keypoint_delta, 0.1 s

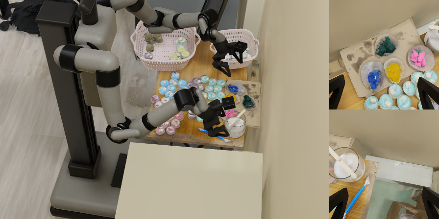R 222 1598 1202, 67 74 5, 8 -1 -100, 89. L 285 1612 1503, 51 78 -36, -58 0 -81, 89. Base. Camera 1782, 0 78 62, 100 0 0

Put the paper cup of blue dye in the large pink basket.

R500500500500499504500499495 L508513506476503497495504482 B500500500
